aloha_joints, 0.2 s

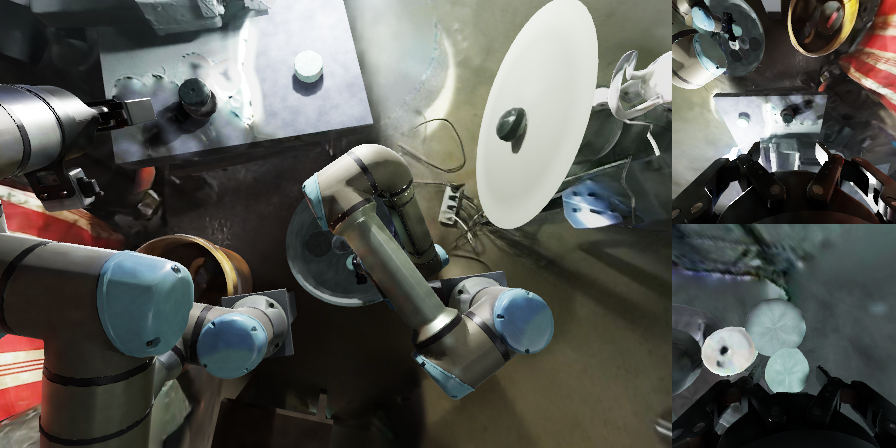R joints 117 6 130 -230 -84 -58, 135 -9 71, -2 11 -99, -100 2 2, 87. L joints 73 -127 112 -104 -82 -14, 368 360 902, 49 3 -87, -5 100 0, 87. Camera 132 69 1369, 12 -1 -99, -8 -100 0
[1.278, -2.211, 1.946, -1.807, -1.438, -0.243, 1.00, 2.045, 0.104, 2.273, -4.007, -1.469, -1.008, 1.00]

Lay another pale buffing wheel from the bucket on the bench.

[1.278, -2.211, 1.946, -1.807, -1.438, -0.243, 1.00, 2.044, 0.115, 2.265, -4.006, -1.470, -1.010, 1.00]
